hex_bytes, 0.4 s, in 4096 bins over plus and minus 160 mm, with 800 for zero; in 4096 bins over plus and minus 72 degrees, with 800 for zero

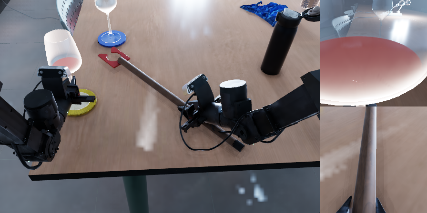R 72 569 529, -64 43 64, 71 1 70, 22. L -252 506 574, 6 4 100, 100 0 -6, 8. Camera 598, 0 73 68, 100 0 0

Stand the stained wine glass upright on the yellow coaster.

7EF7F88018037FC7FDFFF7828058017FF804802FFF
